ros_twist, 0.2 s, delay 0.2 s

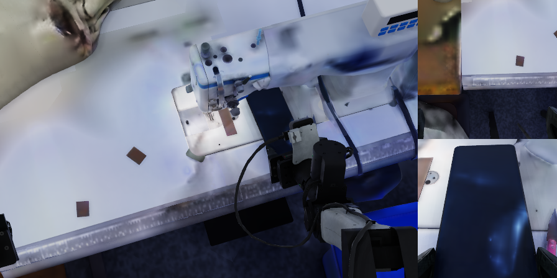R 367 -280 33, 82 5 -58, 5 -100 -2, 78. L 277 269 306, 49 -1 -87, 0 -100 1, 98. Camera 51 -17 1045, 35 -10 -93, -28 -96 0

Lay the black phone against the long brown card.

right_twist: {linear: {x: 0.032, y: 0.066, z: -0.068}, angular: {x: -0.01, y: 0.10, z: 0.01}}
right_gripper: {position: 0.066}
left_twist: {linear: {x: 0.000, y: 0.000, z: 0.000}, angular: {x: 0.00, y: 0.00, z: 0.00}}
left_gripper: {position: 0.098}
